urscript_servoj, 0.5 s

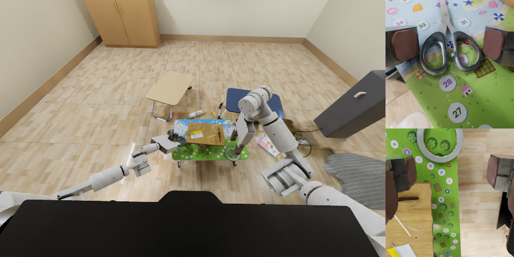R joints 139 -94 55 77 26 -118 -47, 500 -289 175, 0 0 -100, -100 7 0, 101. L joints -95 -82 142 -70 20 19 -37, 659 88 17, 63 -46 -62, -60 -80 -1, 63. Torso joints 39. Base. Camera 65 -3 962, 59 0 -80, 2 -100 2
servoj([2.4185, -1.6428, 0.9551, 1.3356, 0.4609, -2.0581, -0.8246]) # right
rq_move(0) # right
servoj([-1.6569, -1.4361, 2.4815, -1.2255, 0.3486, 0.3317, -0.6411]) # left
rq_move(97) # left
set_torso([0.039])
set_base([0.000, 0.000, 0.0000])

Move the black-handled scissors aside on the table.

servoj([-1.6617, -1.4449, 2.4793, -1.2089, 0.3554, 0.3263, -0.6357]) # left
rq_move(177) # left
set_base([0.000, 0.000, -0.0002])
